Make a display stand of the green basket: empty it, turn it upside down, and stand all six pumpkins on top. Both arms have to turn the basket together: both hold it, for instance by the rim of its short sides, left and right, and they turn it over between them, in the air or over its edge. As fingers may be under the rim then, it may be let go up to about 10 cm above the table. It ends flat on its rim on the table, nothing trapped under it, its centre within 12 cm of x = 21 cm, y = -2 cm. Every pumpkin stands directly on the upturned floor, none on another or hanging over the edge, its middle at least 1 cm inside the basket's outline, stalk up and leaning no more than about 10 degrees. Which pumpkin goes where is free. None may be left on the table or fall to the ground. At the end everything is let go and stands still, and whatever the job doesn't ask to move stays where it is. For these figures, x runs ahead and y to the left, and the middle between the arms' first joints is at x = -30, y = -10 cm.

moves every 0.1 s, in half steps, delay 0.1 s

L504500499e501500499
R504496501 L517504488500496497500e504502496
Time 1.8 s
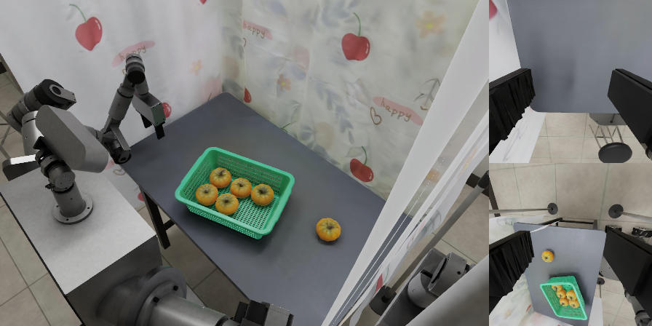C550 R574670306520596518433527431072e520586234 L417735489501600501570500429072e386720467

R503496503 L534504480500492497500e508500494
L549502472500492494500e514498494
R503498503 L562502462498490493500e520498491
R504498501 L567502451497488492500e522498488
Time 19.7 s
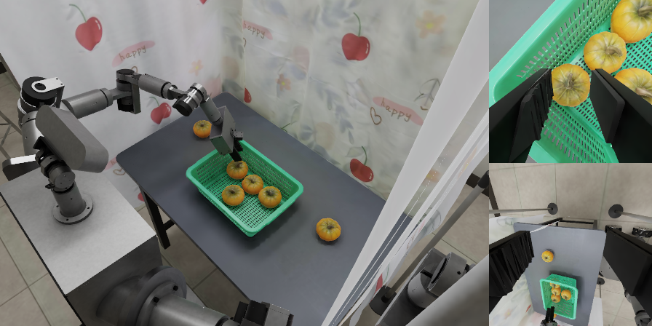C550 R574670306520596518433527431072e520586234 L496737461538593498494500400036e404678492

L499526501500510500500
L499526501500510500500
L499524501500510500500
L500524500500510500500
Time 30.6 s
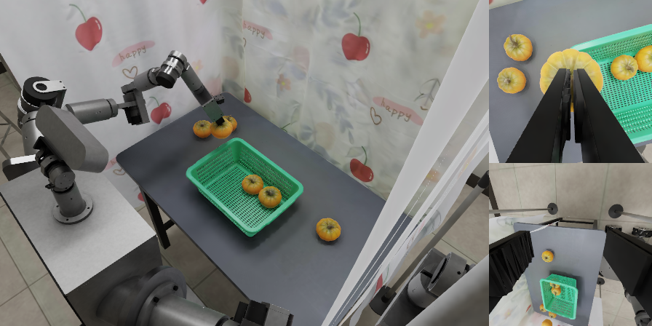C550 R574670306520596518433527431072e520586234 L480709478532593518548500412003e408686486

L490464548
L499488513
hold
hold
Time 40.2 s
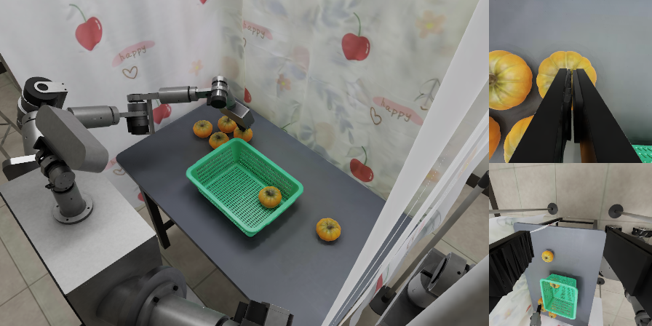C550 R574670306520596518433527431072e520586234 L501748507525593527573500432002e412692479

L500514500500500500529
L500504500500500500529
L500500500500500500513
hold
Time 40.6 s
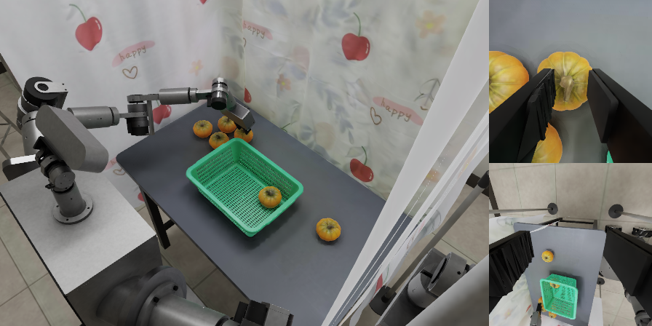C550 R574670306520596518433527431072e520586234 L502749507526593527573500432031e412692479

hold
hold
L500460500500500500516
L500420500500500500516
L506400500
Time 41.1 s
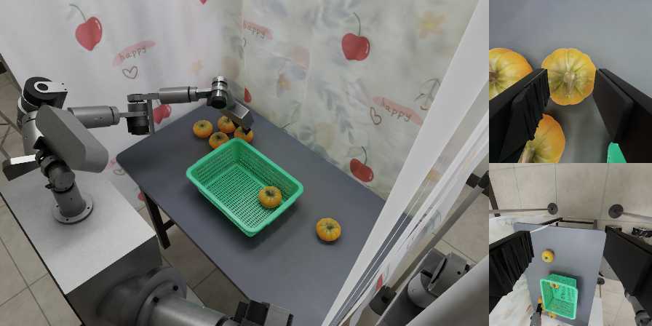C550 R574670306520596518433527431072e520586234 L500745507524593527573501432045e413691479

L503402500
L503402500
L504402501
L504442501
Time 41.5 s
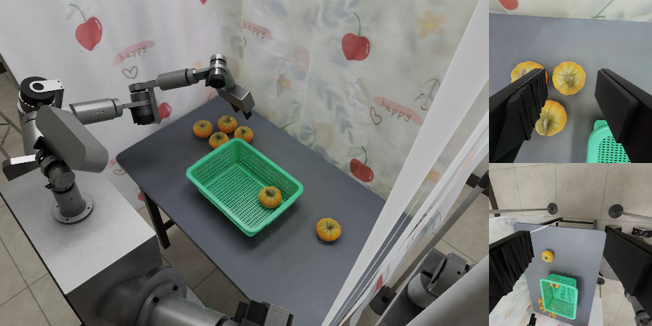C550 R574670306520596518433527431072e520586234 L501725507525593527573501432047e416683482

L503482500
hold
hold
hold
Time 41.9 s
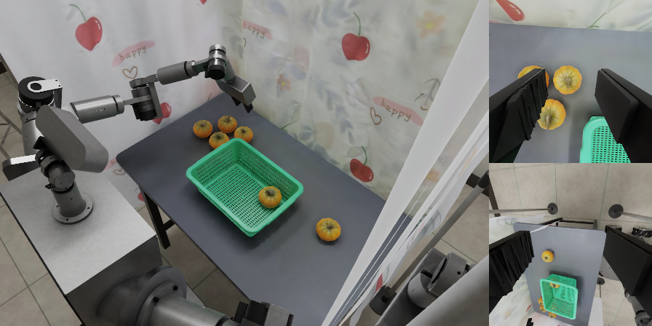C550 R574670306520596518433527431072e520586234 L502719507526593527573500432047e417679483

hold
L504502496500504500500e500500500
L512506481499512501500e504498496
L521510461499524504500e510498493
L530516443497536506500e514496488
L538520426497546506500e518494484
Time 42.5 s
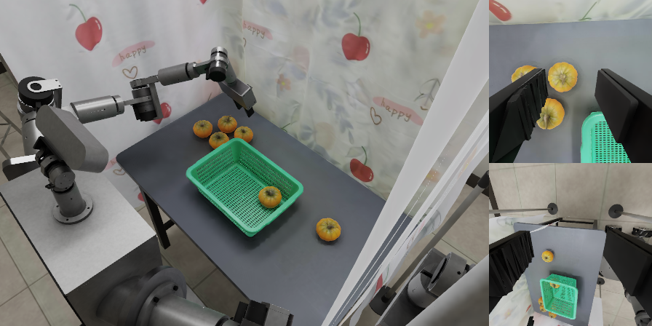C550 R574670306520596518433527431072e520586234 L504722501527594523563501422047e418679482

L539522413497552506500e521492481
L541524400497558506500e524492478
L542524393497562506500e526490475
L539524388497564503500e528488474
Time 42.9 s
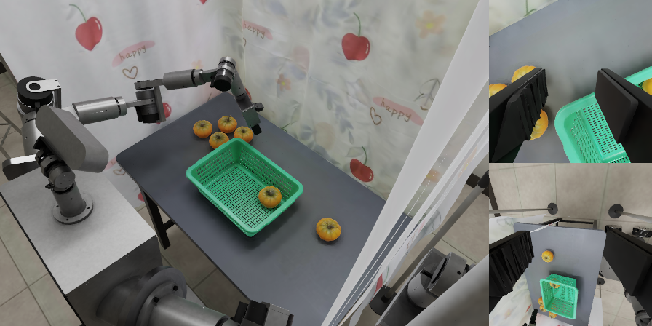C550 R574670306520596518433527431072e520586234 L513727482529595509526501403047e423678478

L535520383497564500500e525490474
L529520383497564500500e526490473
L525518388497562497500e525488471
L521514395496558496500e522490474
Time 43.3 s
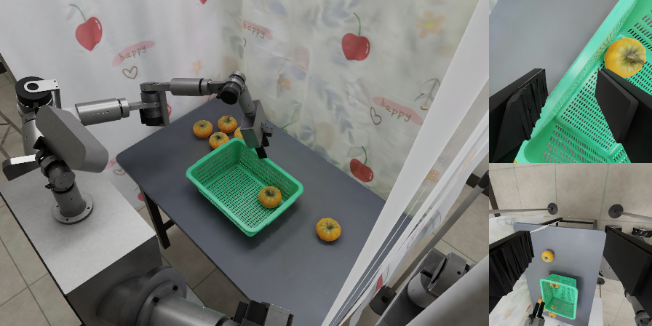C550 R574670306520596518433527431072e520586234 L520731457530595492477499403047e429675472

L517512405497552494500e522490474
L514508413498546493500e519490477
L510508426500540494500e515492479
L506506442499532496500e514492480
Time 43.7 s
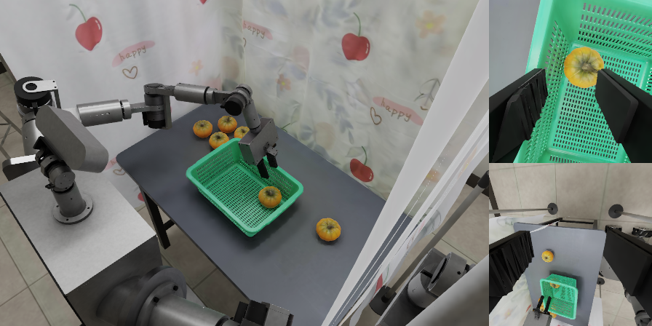C550 R574670306520596518433527431072e520586234 L523734438528594479443499418047e433673467

L505504457499522496500e508494489
L504502476500512497500e504498493
L500500492e503500497
hold
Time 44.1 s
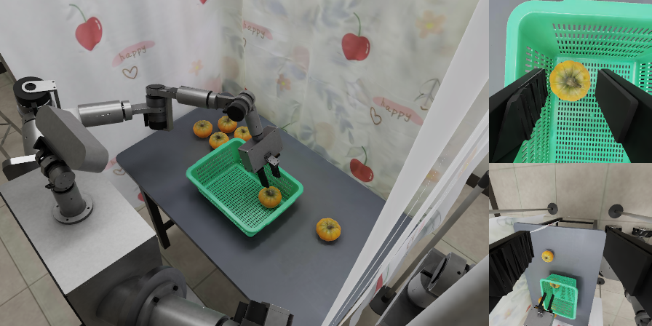C550 R574670306520596518433527431072e520586234 L524735430527593475432500427047e434673465

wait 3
L500510503500500500508
L500520503500500500508
L499524501
L499524504
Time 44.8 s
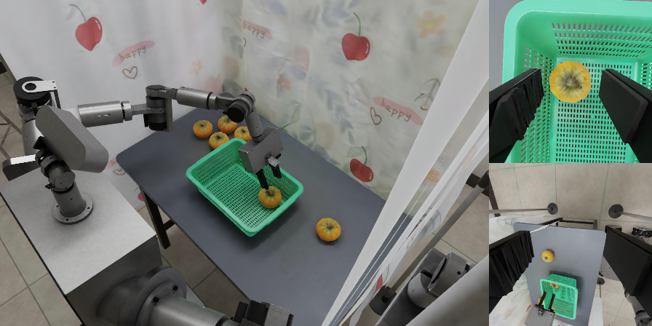C550 R574670306520596518433527431072e520586234 L524736430527593474431500427054e434673465

L499524504
L497524503
L497526503500502500500
L499526501
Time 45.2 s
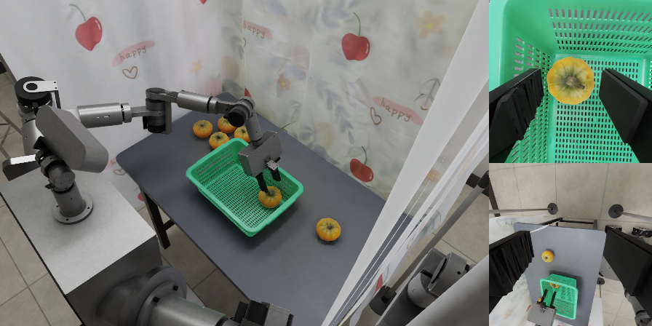C550 R574670306520596518433527431072e520586234 L524741431527593474431500427054e434676464

L499524501
L500524500
L500524500
L499526499
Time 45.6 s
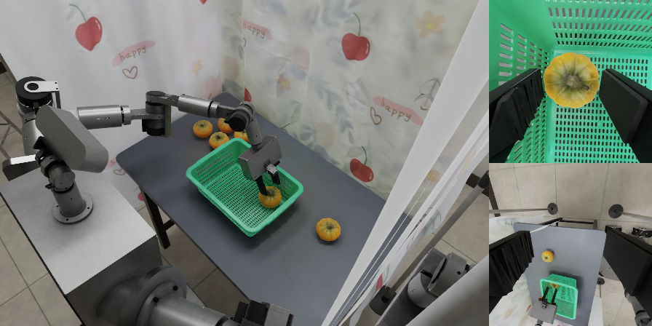C550 R574670306520596518433527431072e520586234 L524746431527593474431500428054e433678463

L500516500500502500460
L500504500500502500460
L500500500500500500470
L500500500500500500486
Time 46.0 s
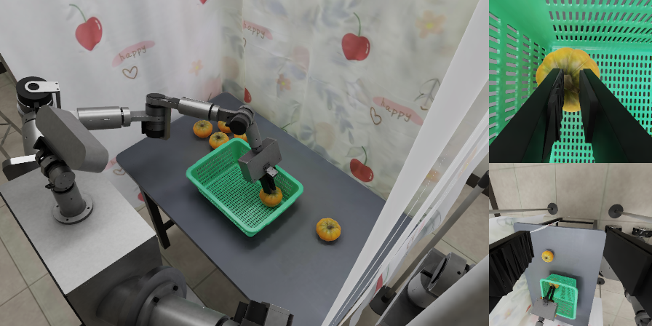C550 R574670306520596518433527431072e520586234 L524749432527593474430501428012e433679463

L500498500500500500492
L499500499499500501493
L500500500499500501493
L500460500
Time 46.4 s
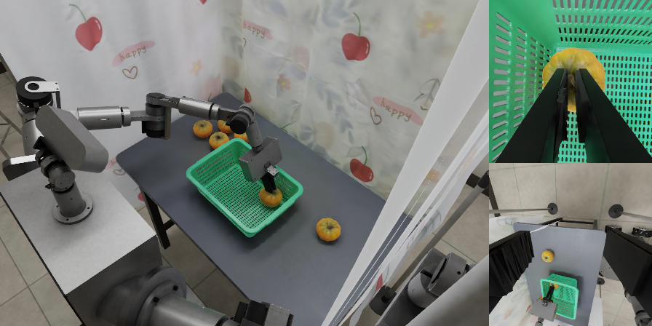C550 R574670306520596518433527431072e520586234 L524748431528593474430501428007e434678463

L500420500
L501406504
L502404510
L501408528
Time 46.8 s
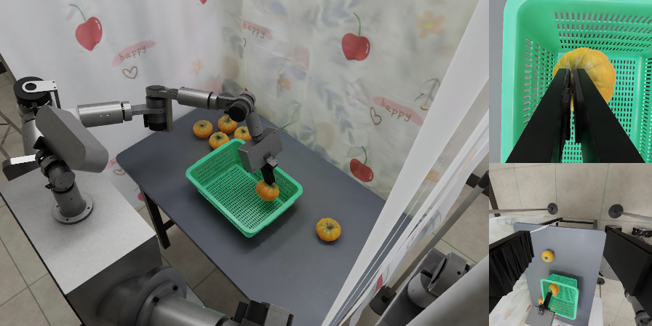C550 R574670306520596518433527431072e520586234 L523735432526593474430499428003e434672465

L499412544
L498418551
L498420554
L500420555
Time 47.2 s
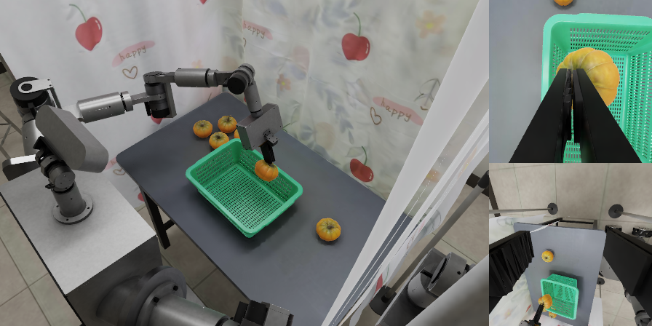C550 R574670306520596518433527431072e520586234 L522717440526593474430499429002e434662469

L500418555
L498418554
L498420554
L501452531
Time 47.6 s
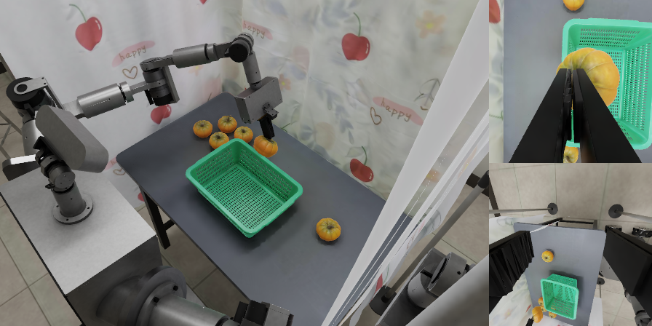C550 R574670306520596518433527431072e520586234 L521701452526593474430499429002e434653470

L502484507
hold
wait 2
L503512511500494500499e496506507
L511544538500480500499e489518517
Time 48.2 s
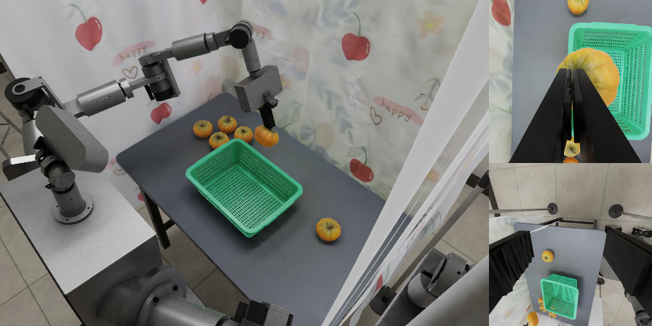C550 R574670306520596518433527431072e520586234 L522696455527593474431500428002e434649470

L517586572500462500499e479532527
L512622603499450501499e471542536
L497644625499446501499e465548539
L480650630500444503499e461550537
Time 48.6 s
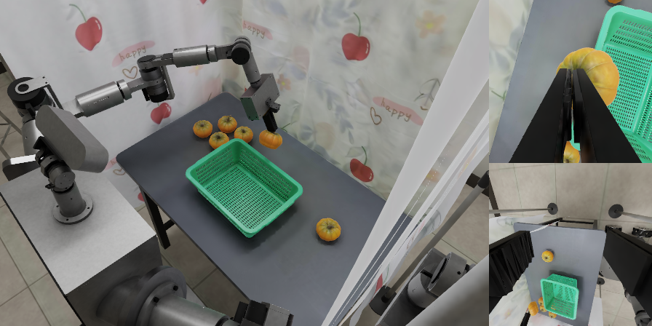C550 R574670306520596518433527431072e520586234 L526715471535592482455499411002e430655475

L464642624501450504499e464544532
L462616600503462503499e469536526
L470572563501476501499e479522516
L485530524501490501499e490508507
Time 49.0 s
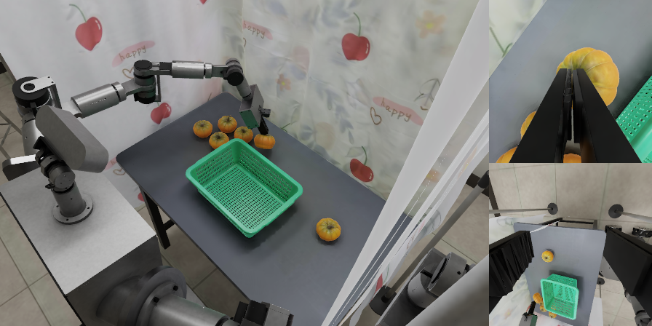C550 R574670306520596518433527431072e520586234 L520741494537593494486500401002e424664481

L497506506
hold
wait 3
L500508500
L500516500
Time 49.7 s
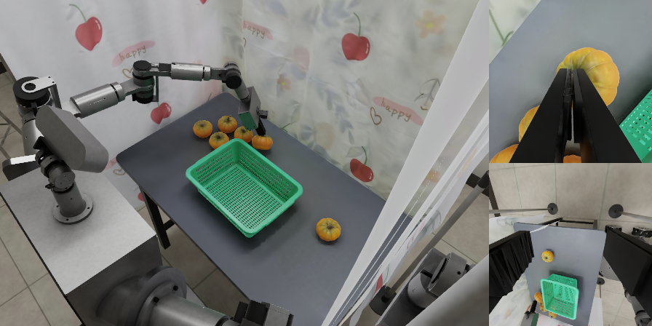C550 R574670306520596518433527431072e520586234 L519744496537593496489500401002e423665482

L499520499
L499522499
L500520500
L500520500
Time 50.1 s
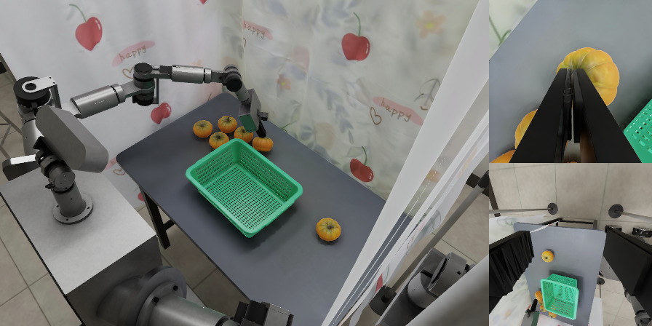C550 R574670306520596518433527431072e520586234 L519747496537593496489500401002e423666481

L499512499500500500539
L499504499500500500539
L500502500500500500521
hold
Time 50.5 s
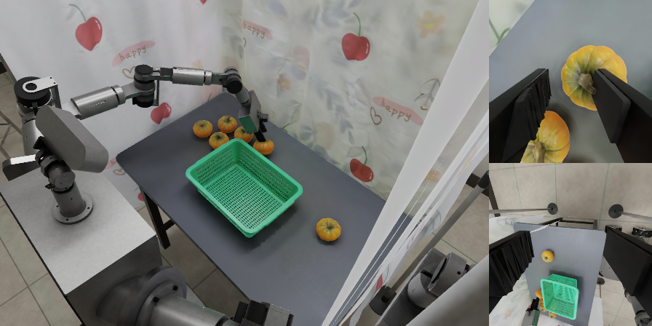C550 R574670306520596518433527431072e520586234 L519749496538592496489500401041e423667481

hold
hold
L499470499500502500506
L500442500500502500506
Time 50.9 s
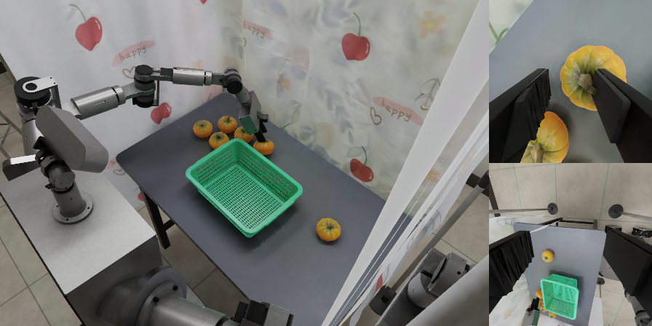C550 R574670306520596518433527431072e520586234 L519748496537593496489500401043e423667481

L500430503
L501428501
L503456503
L501486501
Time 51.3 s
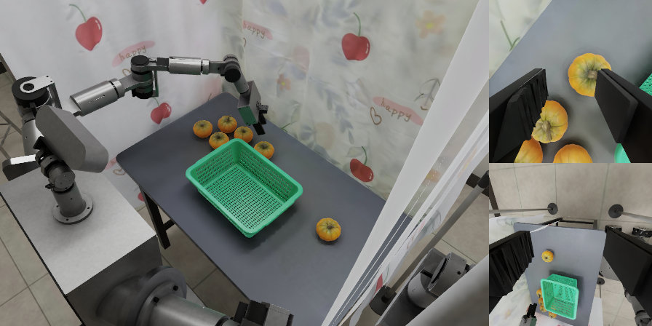C550 R574670306520596518433527431072e520586234 L519736495537593495488500401046e422661484

hold
hold
hold
hold
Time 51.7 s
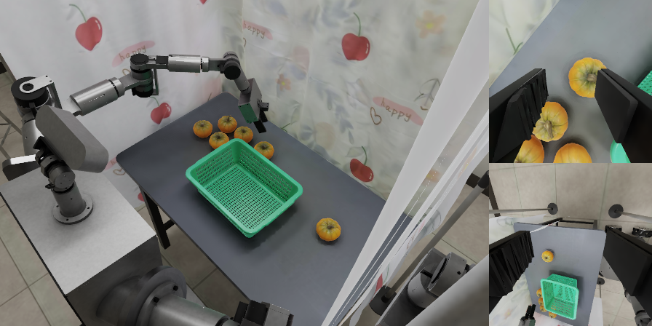C550 R574670306520596518433527431072e520586234 L519734495538592495488500401046e422660484

hold
L501498501499496501500e504500496
L500492511494486503500e508498491
L498482523490472504500e510498490
L493476527486460506500e514496488
L486474529482450507500e518496484
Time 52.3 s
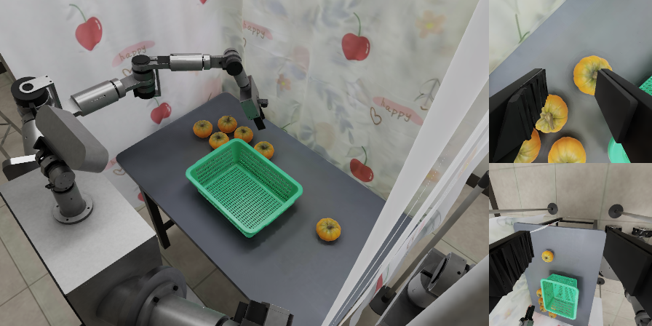C550 R574670306520596518433527431072e520586234 L518733499535594496504494400046e424660482

L475476526476442513500e522494477
L464484518471434516500e528494471
L453490505466428520500e528494471
L439500491464426526500e532492464
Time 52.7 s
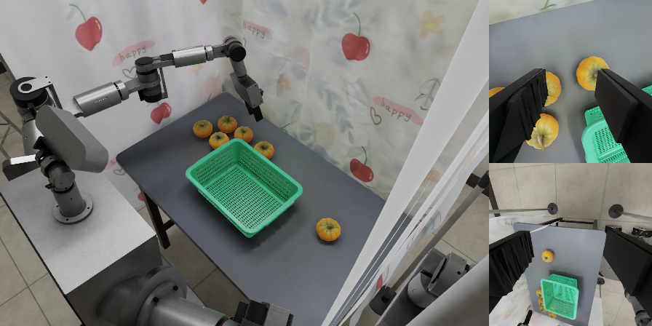C550 R574670306520596518433527431072e520586234 L511729504527596492550479416046e428659478

L430506469461426532500e529492464
L419512458461426537500e532496461
L417514442460430542500e529498461
L417516422458436543500e525492466
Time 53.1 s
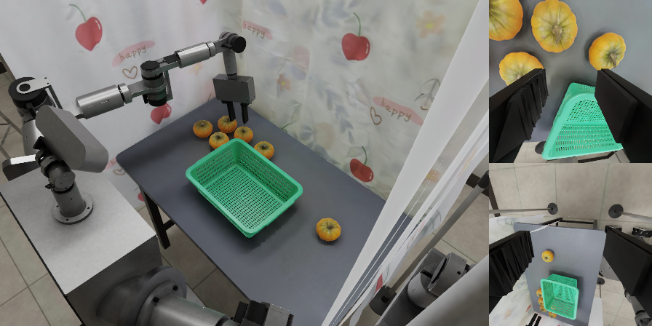C550 R574670306520596518433527431072e520586234 L495730499511596475591480463046e434657471

L413514400456438549500e525492466
L422506405463450547500e519494471
L432498418470460543500e515496476
L444496429475468537500e512496479
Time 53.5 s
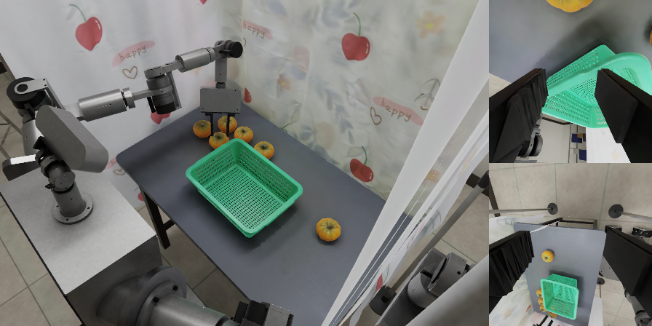C550 R574670306520596518433527431072e520586234 L477733481494586449599510506046e438656464

L461494446482478527500e510496481
L478496468490488516500e505498489
L491498489496496504500e501500496
hold
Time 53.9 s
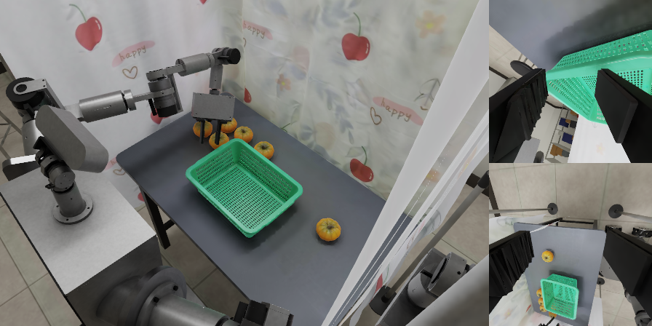C550 R574670306520596518433527431072e520586234 L470732472488578439594529518046e440656461

hold
hold
hold
L501500501500496503500e499500501
L501500501497480506500e499496504
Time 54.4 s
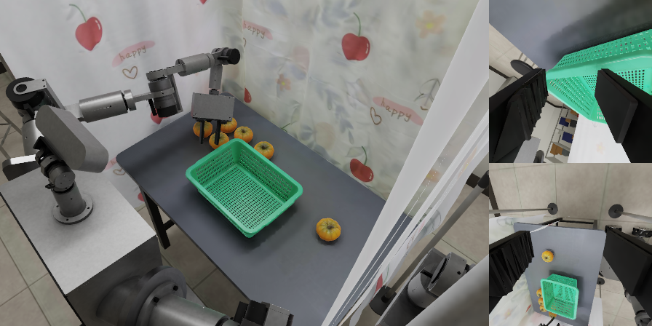C550 R574670306520596518433527431072e520586234 L470732471488578439594529519046e440655461

L499498501495462511500e500488503
L497496503492444517500e499482504
L500496503488430521500e497480509
L499496504481420526500e495478511
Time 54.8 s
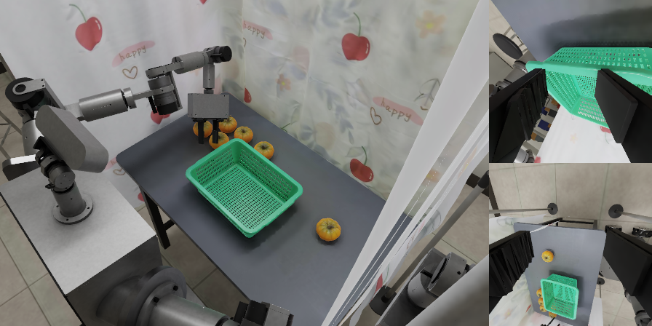C550 R574670306520596518433527431072e520586234 L469732472501574433579540546046e440653462

L496494504477416530500e493476513
L493494504472412534500e495472511
L493494504470412535500e493472510
L490496502468416533500e494474509
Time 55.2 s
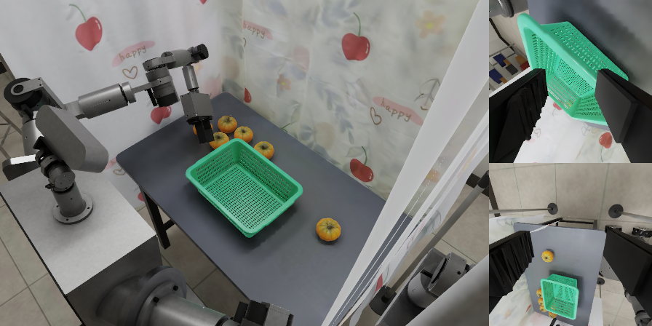C550 R574670306520596518433527431072e520586234 L468731473529565430526565571046e439648464

L489496500467424532500e494476509
L487498499467434529500e493478510
L487498499472444523500e493482507
L489498497478458517500e497486503
